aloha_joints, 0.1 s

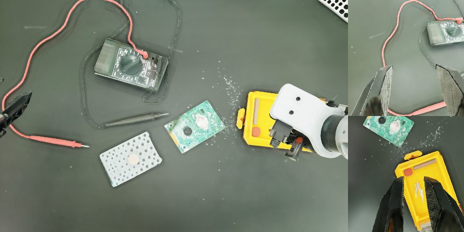R joints -70 -98 70 -26 68 35 32, 241 -161 104, 24 47 -85, 88 -47 -1, 20. L joints -4 73 25 -20 -64 62 -22, 294 242 135, 68 -33 -65, -42 -91 3, 46. Camera 148 -11 714, 17 2 -98, 0 -100 -2
[-0.070, 1.277, 0.444, -0.355, -1.123, 1.089, -0.379, 0.56, -1.217, -1.704, 1.214, -0.457, 1.182, 0.617, 0.563, 0.24]

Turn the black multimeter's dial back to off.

[-0.068, 1.278, 0.449, -0.356, -1.120, 1.084, -0.383, 0.57, -1.217, -1.704, 1.214, -0.457, 1.182, 0.617, 0.563, 0.24]
